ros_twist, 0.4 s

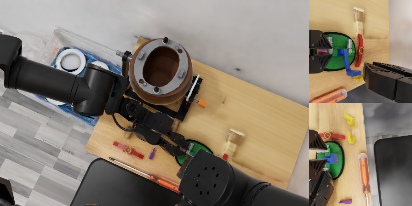R 254 -115 118, 12 -11 -99, 9 99 -10, 19. L 292 -62 33, -5 -77 -64, -100 7 0, 10. Camera 211 -4 884, 21 9 -97, 42 -91 0

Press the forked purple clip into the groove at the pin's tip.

right_twist: {linear: {x: -0.104, y: 0.126, z: -0.038}, angular: {x: 0.32, y: 0.39, z: 0.16}}
right_gripper: {position: 0.018}
left_twist: {linear: {x: 0.000, y: 0.000, z: 0.000}, angular: {x: 0.00, y: 0.00, z: 0.00}}
left_gripper: {position: 0.000}
